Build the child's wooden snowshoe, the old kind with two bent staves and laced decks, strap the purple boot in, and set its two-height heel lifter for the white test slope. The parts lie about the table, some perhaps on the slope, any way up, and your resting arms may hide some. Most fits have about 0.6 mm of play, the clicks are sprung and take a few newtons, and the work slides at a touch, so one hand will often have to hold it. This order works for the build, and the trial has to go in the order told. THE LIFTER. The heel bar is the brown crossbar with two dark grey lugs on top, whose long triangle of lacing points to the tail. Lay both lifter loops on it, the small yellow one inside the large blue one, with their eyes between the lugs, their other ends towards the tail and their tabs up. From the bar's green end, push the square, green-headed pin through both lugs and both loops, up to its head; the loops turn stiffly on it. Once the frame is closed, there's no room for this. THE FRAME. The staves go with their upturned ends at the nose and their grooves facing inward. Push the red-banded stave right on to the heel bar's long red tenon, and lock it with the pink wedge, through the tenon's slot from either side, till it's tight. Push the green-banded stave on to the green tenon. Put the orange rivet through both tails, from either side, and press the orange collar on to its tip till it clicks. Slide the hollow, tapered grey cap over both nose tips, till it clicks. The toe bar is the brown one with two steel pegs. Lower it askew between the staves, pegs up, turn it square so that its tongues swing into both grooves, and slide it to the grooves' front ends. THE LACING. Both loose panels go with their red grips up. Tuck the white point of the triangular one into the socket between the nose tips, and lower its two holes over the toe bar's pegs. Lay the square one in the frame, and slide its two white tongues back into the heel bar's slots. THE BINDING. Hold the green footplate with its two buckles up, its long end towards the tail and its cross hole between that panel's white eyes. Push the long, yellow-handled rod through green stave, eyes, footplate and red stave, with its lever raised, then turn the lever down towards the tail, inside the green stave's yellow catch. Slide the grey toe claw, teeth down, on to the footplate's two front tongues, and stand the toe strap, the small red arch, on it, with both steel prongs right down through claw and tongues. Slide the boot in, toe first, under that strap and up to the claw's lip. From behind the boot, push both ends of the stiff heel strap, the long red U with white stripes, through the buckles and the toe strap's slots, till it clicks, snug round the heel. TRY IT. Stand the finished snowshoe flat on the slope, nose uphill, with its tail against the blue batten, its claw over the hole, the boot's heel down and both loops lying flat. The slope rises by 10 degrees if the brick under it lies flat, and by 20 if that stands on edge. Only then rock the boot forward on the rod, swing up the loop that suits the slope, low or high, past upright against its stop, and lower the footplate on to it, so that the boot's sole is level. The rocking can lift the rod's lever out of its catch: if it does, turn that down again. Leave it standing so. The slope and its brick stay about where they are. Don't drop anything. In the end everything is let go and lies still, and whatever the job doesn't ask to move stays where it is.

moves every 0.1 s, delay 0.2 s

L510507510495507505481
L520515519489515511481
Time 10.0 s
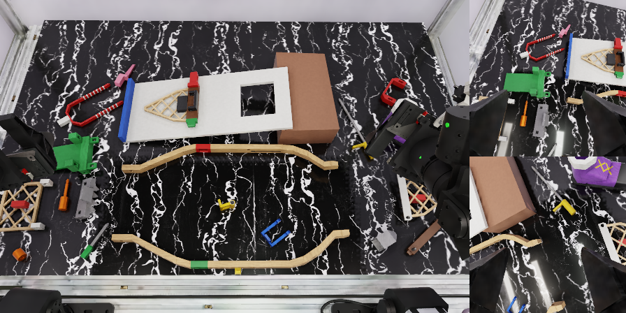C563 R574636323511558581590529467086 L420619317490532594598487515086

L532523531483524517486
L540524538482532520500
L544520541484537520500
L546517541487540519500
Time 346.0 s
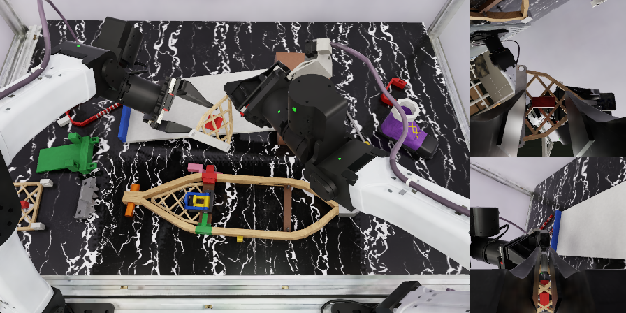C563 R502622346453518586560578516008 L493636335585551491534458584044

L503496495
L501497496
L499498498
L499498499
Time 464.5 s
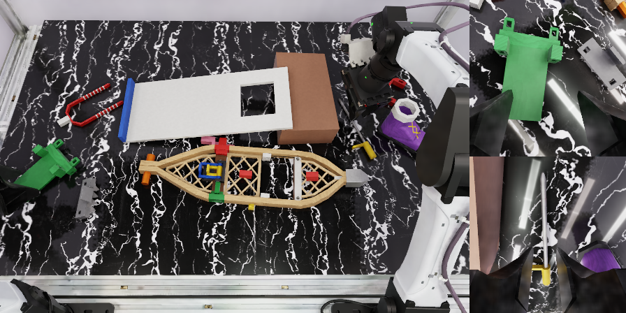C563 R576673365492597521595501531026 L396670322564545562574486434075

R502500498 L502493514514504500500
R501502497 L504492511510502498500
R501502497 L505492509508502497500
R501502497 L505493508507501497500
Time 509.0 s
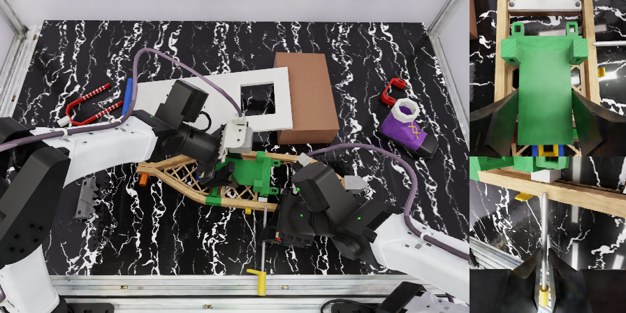C563 R518676293449581528583555494006 L508672325583554487486497401058

L500505511503498501490
L499503509503498501490
L499500507503498501490
L499500506
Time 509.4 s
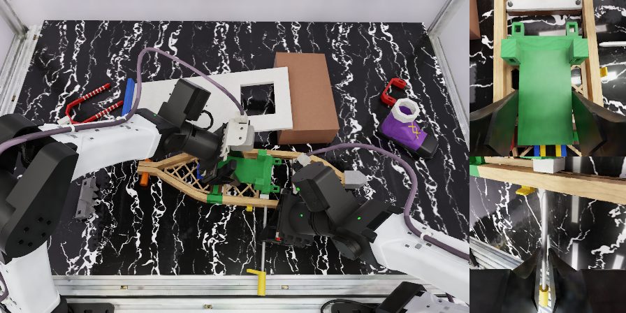C563 R518676293449581528583555494006 L509674327583554487487497401058

L499499504
L500499502
hold
hold
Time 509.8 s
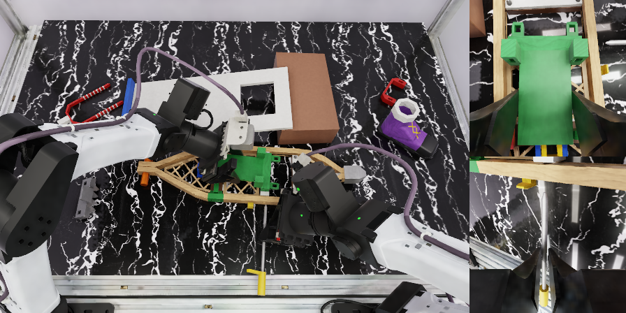C563 R518676293449581528583555494006 L508674329583555490488499401058

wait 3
L500500499500499500490
L500501498500498500490
L500503497500496500490
L500504496499495500490
L500504493499496500490
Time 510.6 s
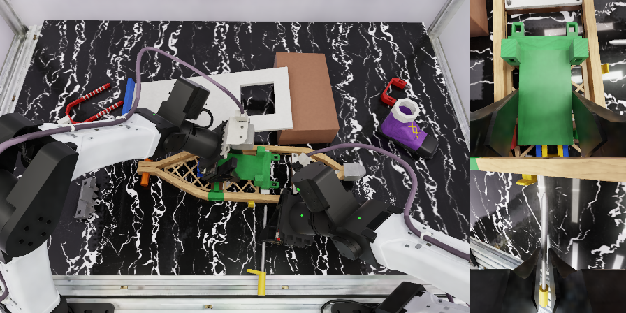C563 R518676293449581528583555494006 L508674330583555492490501401058

L499502492498497500490
L499501491
L499500491
L500500490
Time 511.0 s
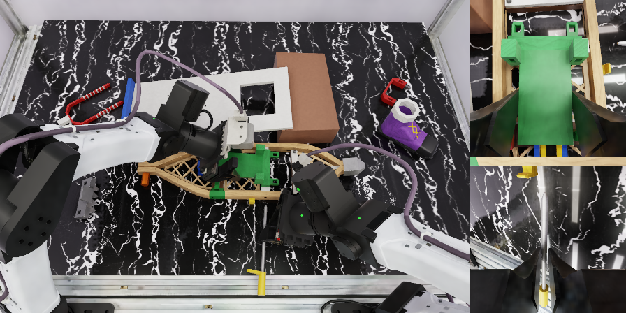C563 R518676293449581528583555494006 L508675330584555495493501400058

L499499491
L499498493
L501498494
L502499494
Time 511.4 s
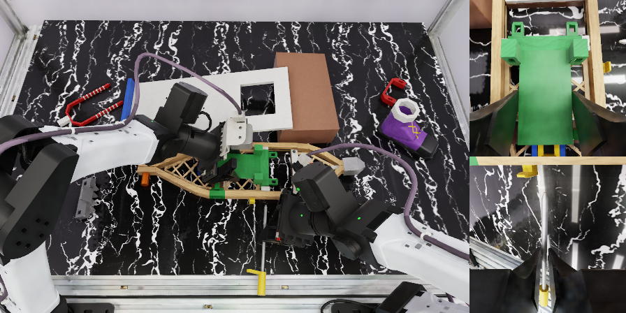C563 R518676293449581528583555494006 L507675330583555497496501400058

L502500494
L502500494
L502500495
L501500496
L501500496
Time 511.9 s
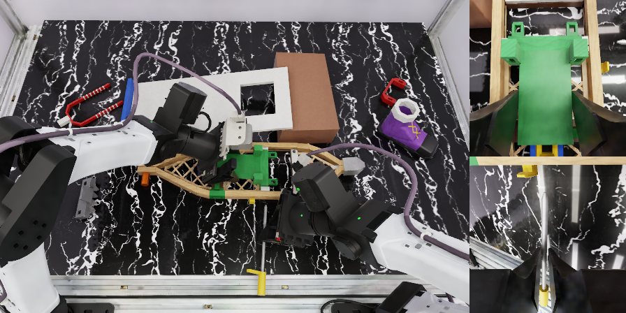C563 R518676293449581528583555494006 L507675330583555497496501400058

L500500497
L500500497
L500500497
L500500497
L500500497
L500500497
L500500497
L500500497
L500500497
L500500498
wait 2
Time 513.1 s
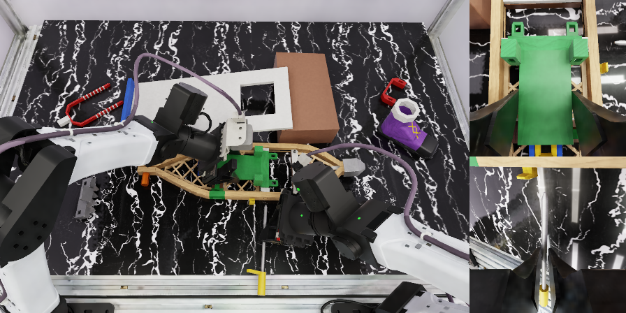C563 R518676293449581528583555494006 L508675329583555496495500400058

hold
hold
hold
hold
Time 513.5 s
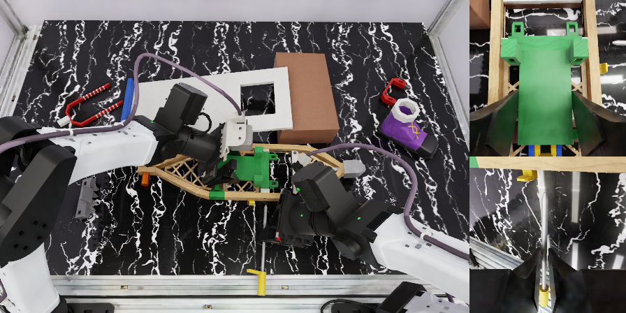C563 R518676293449581528583555494006 L508675329583555495495499400058

L502500501500500501490
L504499502499499502490
L504499502
L504499502
L504499503
L504499503
L504499503
L504499503
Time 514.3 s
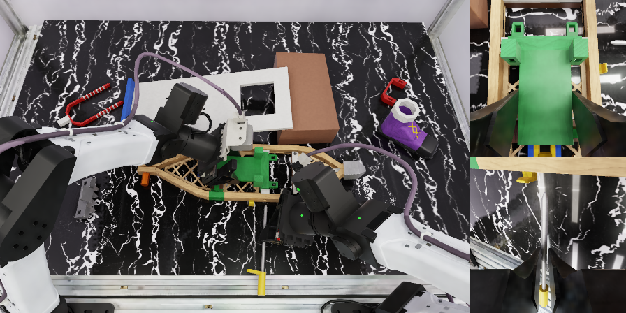C563 R518676293449581528583555494006 L507675328583556495495498400058

L504499504
L503500504
L501502504
L499503504
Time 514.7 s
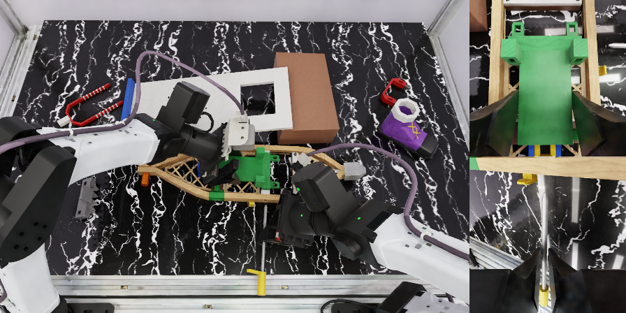C563 R518676293449581528583555494006 L509674328583556494494498400058

L499504504
L499504504
L499503504
L499503504
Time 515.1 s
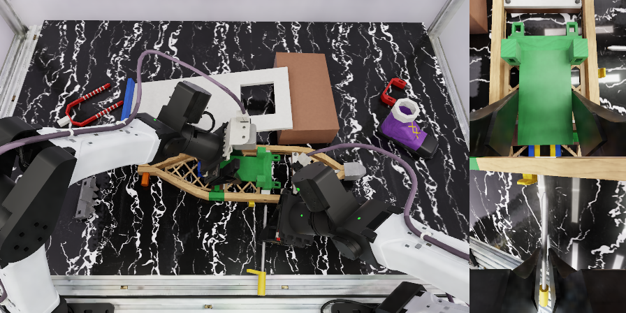C563 R518676293449581528583555494006 L509674328583556494494498400058

L499503504
L499503504
L499503503
L500501503
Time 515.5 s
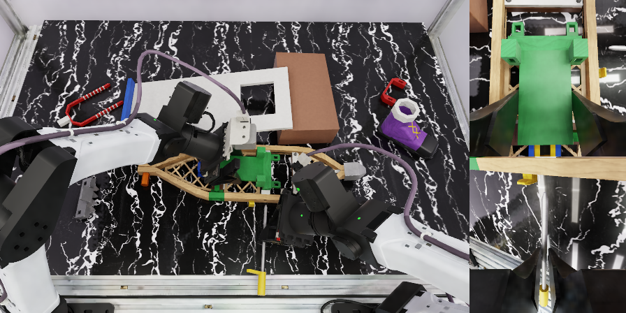C563 R518676293449581528583555494006 L509674328582556494495497400058

L500499503
L500499502
L500499502
hold
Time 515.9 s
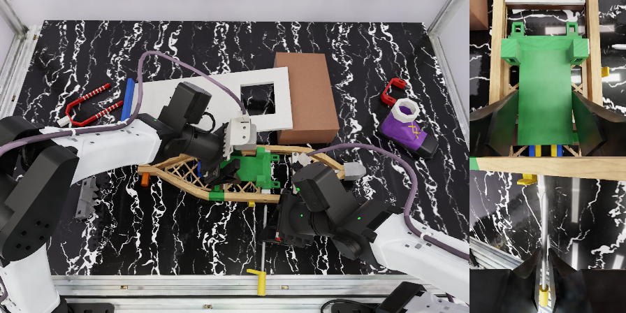C563 R518676293449581528583555494006 L509675329582557495495498400058

hold
L500499502
hold
R501502502500499501495
R502503504499498501495
R502505506499497501495
R502505508499495502495
R499501506500495503495
R496497505502495504495
R493494504503496504495
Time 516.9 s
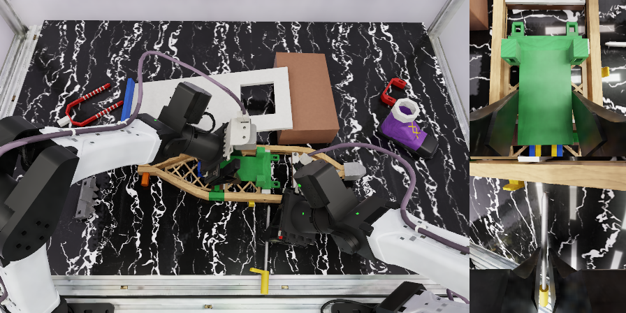C563 R521679294450583524584553491006 L509675329582557495495498400058

R493494504503496504495
R494494504502497503495
R495495503502497503495
R495495504502498503495
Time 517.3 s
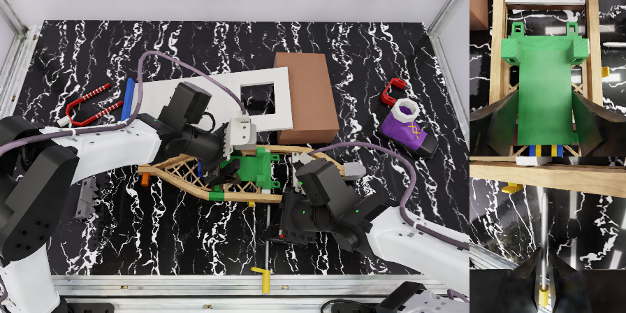C563 R520679295449582524584554493006 L509675329582557495495498400058

R496496504502499502495
R498497504
R499498503
R499498502
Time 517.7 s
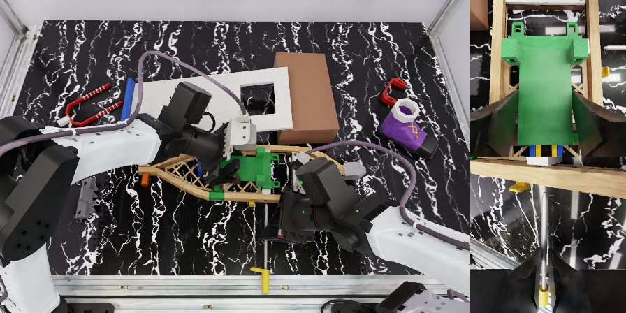C563 R519678295447581524583556496006 L509675329582557495495498400058

R499498502
R499498501
hold
hold
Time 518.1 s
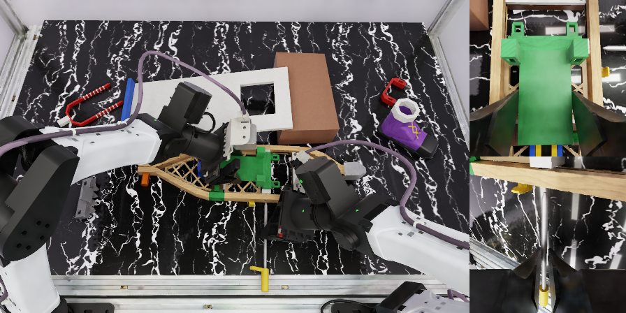C563 R519678295446581525583556496006 L509675329582557495495498400058

hold
R501501501501499500495
R501503503
R501503505502499500495
R501503506
R501502506
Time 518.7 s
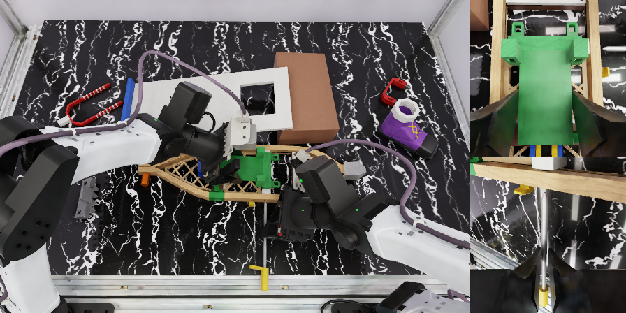C563 R519678296446581525583556496006 L509675329582557495495498400058

R500501507
R500500507
R500499508
R500499507
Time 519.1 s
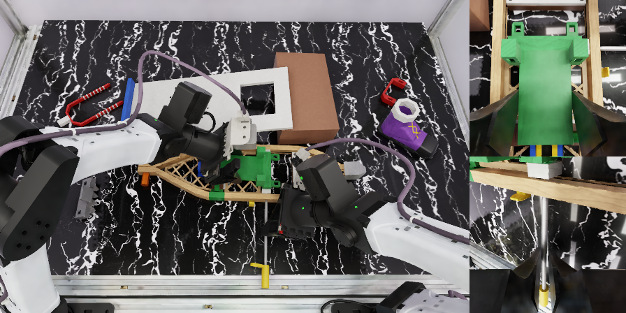C563 R520679297446581525583556497006 L509675329582556495495498400058

R500500504
hold
hold
hold
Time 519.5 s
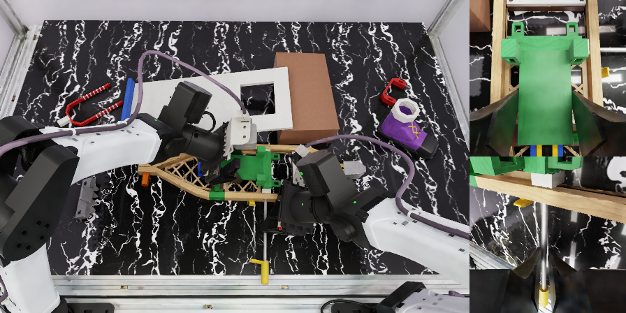C563 R519678299446580525583556497006 L509675329583556495495499400058

L499501499501500499490
L498501500
hold
L498502498
L499502497
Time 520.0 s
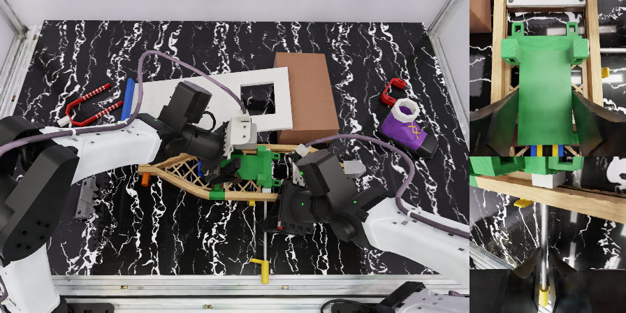C563 R519678299446580526583556498006 L509674329583556496495499400058

L498502497
L498502497
L498502497
L498502497
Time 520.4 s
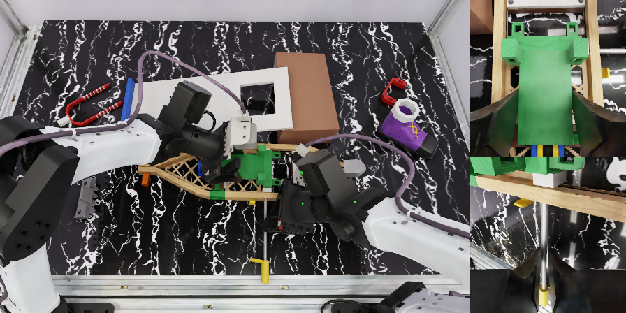C563 R519678299446580526583556498006 L509675330583555496495500400058

L498501497
L498501497
L498501497
L498501497
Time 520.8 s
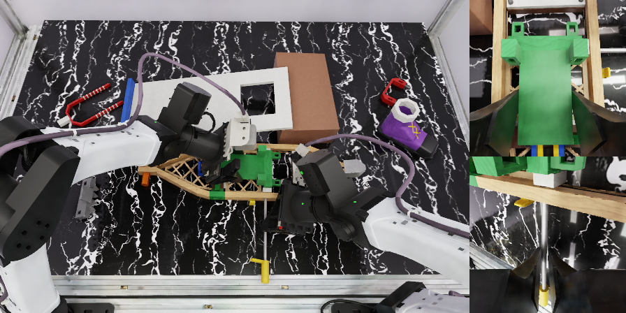C563 R519678299446580526583556498006 L509675329583555496495501400058

L498501497
L499500497
L499500498
L499500498
L499500498
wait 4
L499499500500499500490
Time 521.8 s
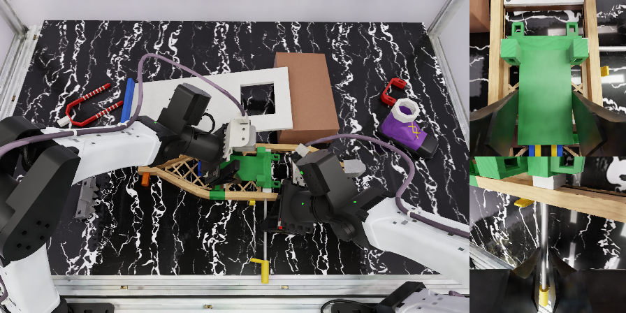C563 R519678299446580526583556498006 L509675329583556496495500400058

L499499500
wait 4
R500496507503501500495 L500500497499499500490
R499492514505502501495 L500502494497500500490
R499492515505502501495 L500502494
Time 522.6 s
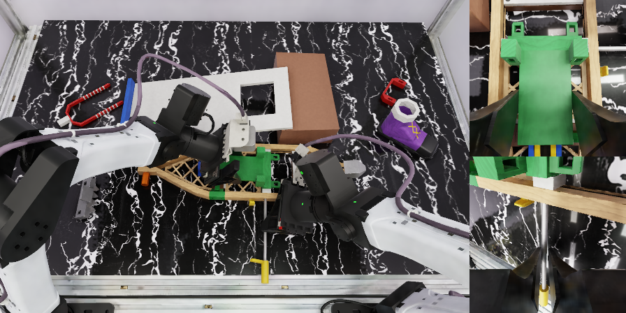C563 R519678299446580526582557498006 L509675329583556496495500400058

R499492516505502500495 L500502496
R499493518505501500495 L500502496
R499493521504501499495 L500502496
R499493523504501499495 L500502496
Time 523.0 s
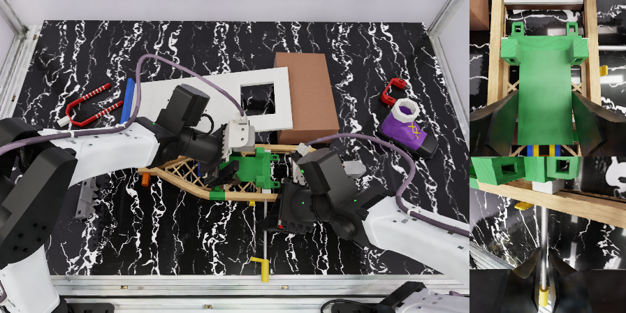C563 R520678300446580526582557497006 L508675328583556496496499400058

R498492520504500500495 L500502497
R498492518504500500495 L500501498
R499492518504500500495 L500501497
R499492519504500500495 L500501497
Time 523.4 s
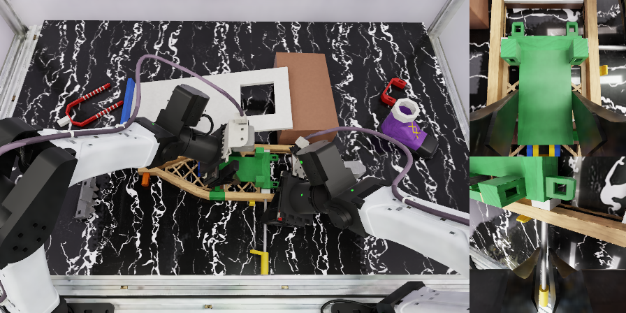C563 R520678303446581525583556497006 L508675328583556496496499400058

R499493521505501500495 L500501497
R499493522505501499495 L500501498
R499493522505501499495 L500501497
R499493519505501499495 L500501498
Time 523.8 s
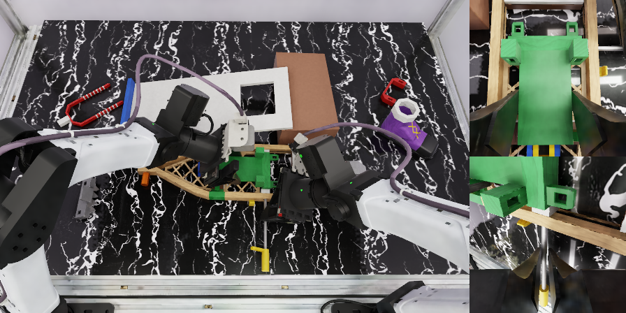C563 R520678305446581523583556497006 L508675328583555496496499400058

R499493515505501500495 L500501498
R499493513505501500495 L500501498
R499493513505501500495 L500501498
R499492513505501500495 L500501498
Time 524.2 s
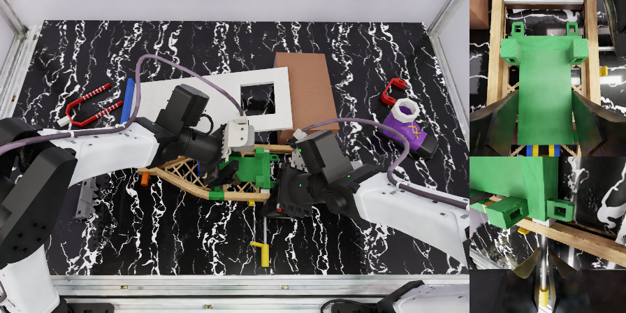C563 R520678307447582523583555497006 L508675328583556496496499400058

R499493513505501500495 L500501498
R499493512505501500495 L500501498
R499493512505502501495 L500501498
R498493511505501501495 L500501498
R498493511505501501495 L500501498
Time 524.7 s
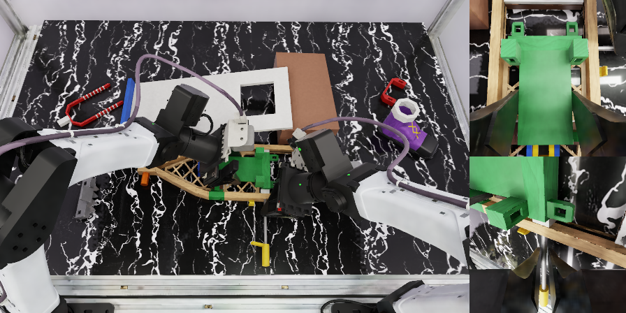C563 R520678307447582523584555497006 L508675328583555496496498400058

R498493511505501501495 L500501498
R498494510505502501495 L500502498
R498494510505502501495 L500502498
R498494510505501501495 L500502498
R498494509505501501495 L500502498
R498495509504501501495 L500502498
R498495509504501501495 L500502498
R498496506503501501495 L500501499
R499497504502501501495 L500501500500501500490
R500499502501500500495
R500500499500500500495
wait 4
R500500499500500500514
R500500499500500500514
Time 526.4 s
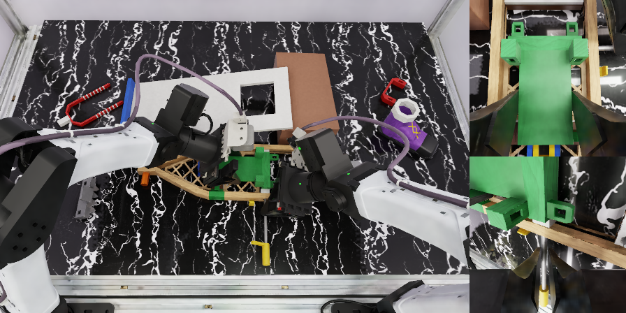C563 R520678307447582523584554497006 L508675328583555496496499400058

R500500499500500500513
R502506487495498499500 L501499504
R505513481492498497500 L501499504
R506515477490498497500 L501499505
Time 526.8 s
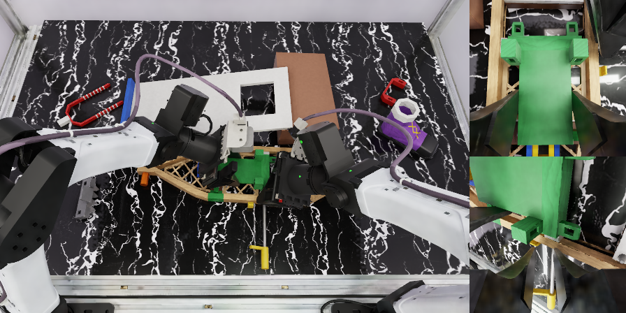C563 R518674313446578532582557501019 L508675327583555493494497400058

R506515477490498497500 L501499506
R506514478490498497500 L502499506
R505514480491498497500 L502499506
R510505479492498497500 L501499505
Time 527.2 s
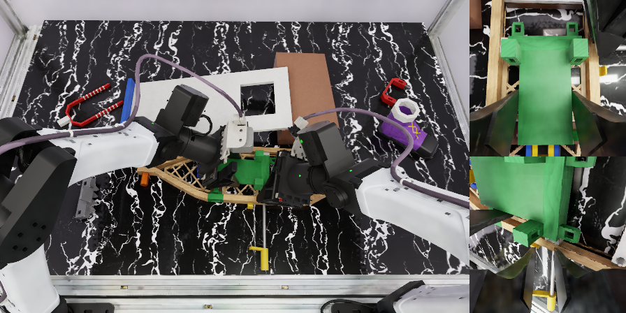C563 R519675313446579530583556500019 L508675327583555493494497400058

R515497481494499497500 L501499506
R519483482496499499500 L501498505
R519468487 L501498505
R513472478497497502500 L501499505
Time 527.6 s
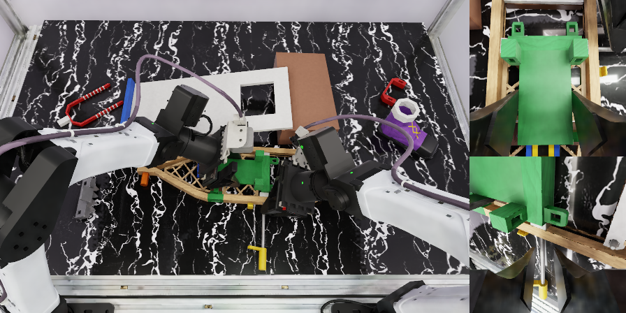C563 R522676306449583523585553496019 L508675327583555493494497400058

R505483465492494501500 L500499505
R499493468492494501500 L500499505
R497498468491494501500 L500499505
R495499469492494502500 L500499504
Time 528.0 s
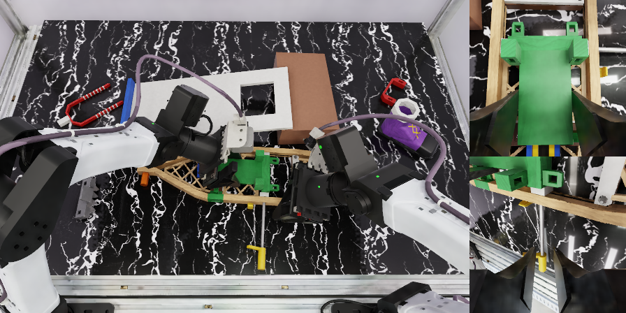C563 R526669299448583519584553495019 L508675327583555493494497400058

R494499469492495502500 L500499504
R493498473493496502500 L500499504
R494497479494497502500 L500499503
R494497483495498502500 L500499503
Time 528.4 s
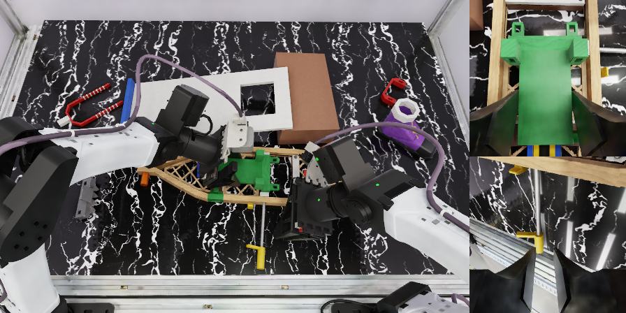C563 R526670292448585510585553496019 L508675327583555493494497400058

R495498486496498502500 L500499503
R495498487496499503500 L500499503
R495498488496499503500 L500499503
R495497489497499503500 L500499503
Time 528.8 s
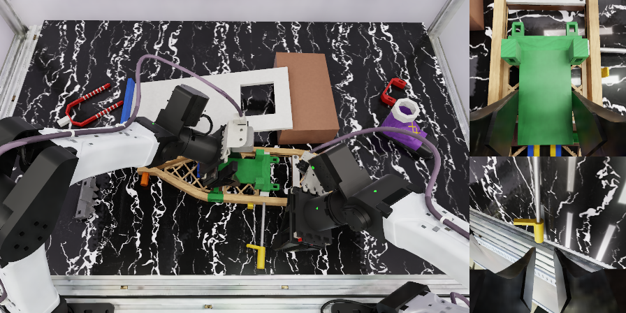C563 R525670286448585504585552495019 L508675327583555494494497400058

R494497489497498502500 L500499502
R495497492498499502500 L500499502
R495497494
R496497497
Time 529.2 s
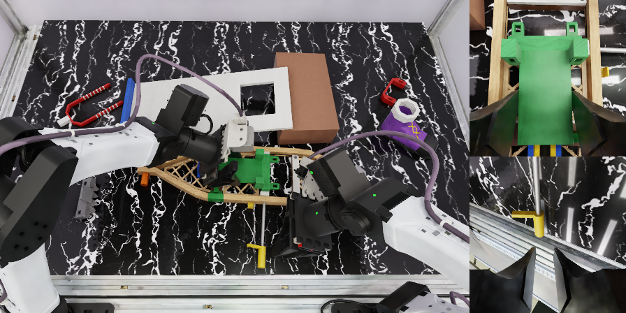C563 R525670283447585501585552495019 L508675328583555494495497400058

R496497498
R496497499
R496497499
R497497499
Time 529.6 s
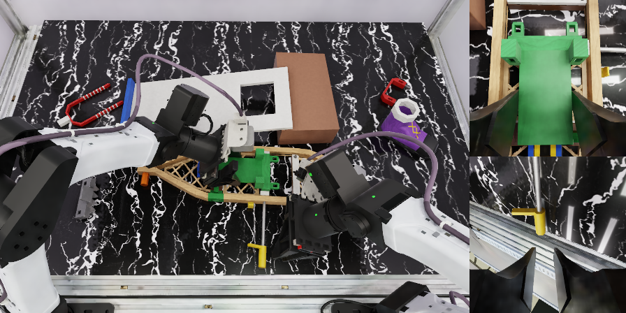C563 R524670283447585500585552494019 L508675328583555494495498400058

R497498500
R498499500
hold
hold
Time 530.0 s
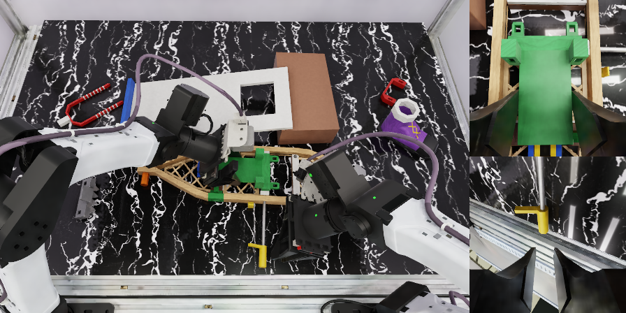C563 R524669282446584500584554494019 L508675328583555494495498400058

R499499502
R499499502
R499499502
hold
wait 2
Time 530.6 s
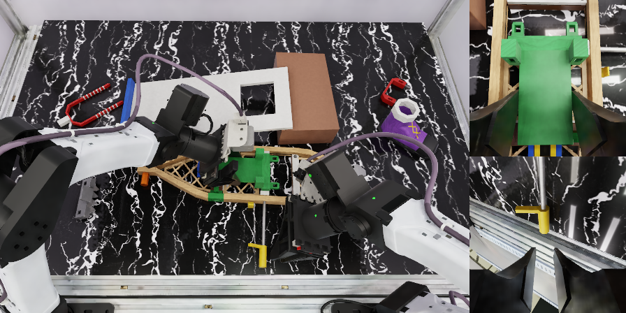C563 R524669282446584500584554494019 L508675328583555495495498400058

hold
R500500501500500500513
R500500501500500500513
R500500501500500500509
hold
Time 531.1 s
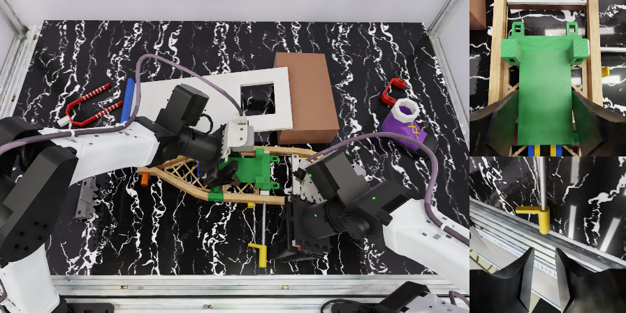C563 R524669282446584500584554494031 L508675328583555495495498400058

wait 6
R495507503501501499500
R490512505
R489515506502502498500
R490517505502502498500
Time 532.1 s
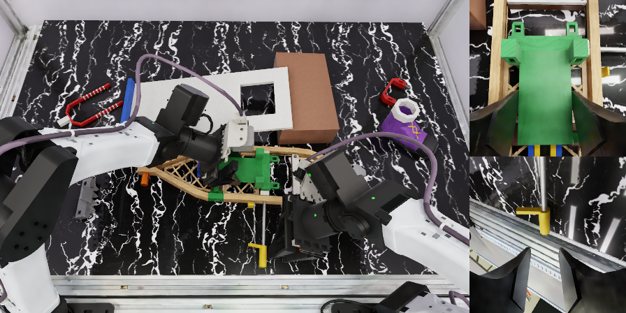C563 R523670283446584500584554494032 L508675328583555495495498400058

R493516505503503498500
R496517504502503498500
R497516503502503497500
R498514502501502497500
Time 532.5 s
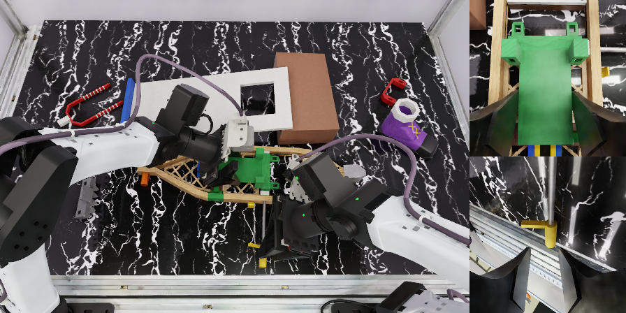C563 R519674284445584501584555495032 L508675328583555495495498400058

R498513501501502497500
R499513501501502497500
R500513501501502497500
R502511500501502497500
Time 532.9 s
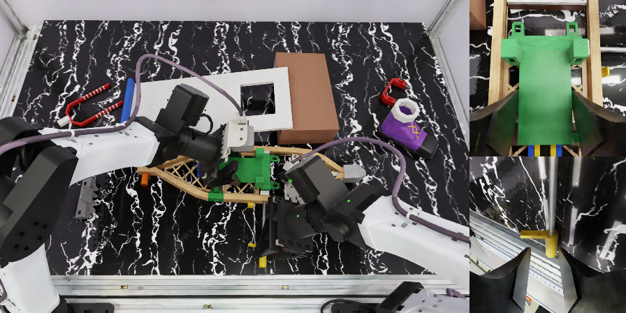C563 R517676284445584501584555494032 L508675328583555495495498400058

R503509500501502497500
R504507499501501497500
R504507499501501497500
R504507499501501497500
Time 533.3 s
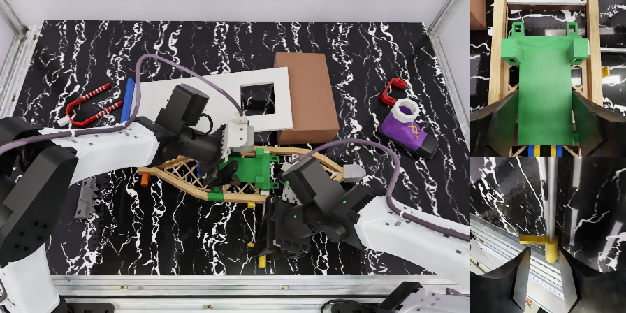C563 R516677285445584502584555494032 L508675328583555495495498400058

R504507499501501497500
R504506498
R503504499
R502502500
